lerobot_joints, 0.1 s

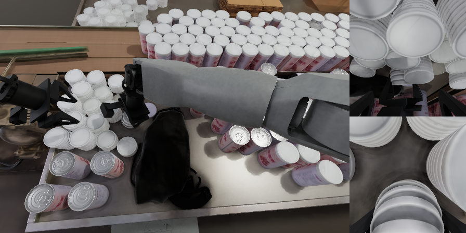R joints -56 -23 89 75 0 -20 60, 532 51 17, -14 28 -95, 90 44 0, 66. L joints 66 64 -97 -103 -139 -28 -32, 510 202 125, 12 -46 -88, 97 25 0, 76. Camera 259 -60 550, 45 -9 -89, -8 -100 6
{"right_j1.pos": -55.8, "right_j2.pos": -23.0, "right_j3.pos": 89.4, "right_j4.pos": 74.6, "right_j5.pos": 0.1, "right_j6.pos": -20.2, "right_j7.pos": 60.1, "right_grip.pos": 73, "left_j1.pos": 65.7, "left_j2.pos": 63.6, "left_j3.pos": -97.1, "left_j4.pos": -102.8, "left_j5.pos": -139.1, "left_j6.pos": -28.3, "left_j7.pos": -31.5, "left_grip.pos": 84}

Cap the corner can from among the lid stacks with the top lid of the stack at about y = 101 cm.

{"right_j1.pos": -55.9, "right_j2.pos": -23.3, "right_j3.pos": 89.3, "right_j4.pos": 74.3, "right_j5.pos": 0.2, "right_j6.pos": -19.7, "right_j7.pos": 60.3, "right_grip.pos": 69, "left_j1.pos": 65.7, "left_j2.pos": 63.6, "left_j3.pos": -97.1, "left_j4.pos": -102.8, "left_j5.pos": -139.2, "left_j6.pos": -28.3, "left_j7.pos": -31.5, "left_grip.pos": 85}
